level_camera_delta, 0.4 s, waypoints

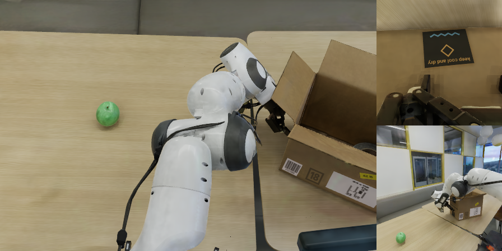R 343 1207 850, 65 70 -28, 44 -5 90, 89. Camera 1300, 0 82 57, 100 0 0

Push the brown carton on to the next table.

R504513495498503502500
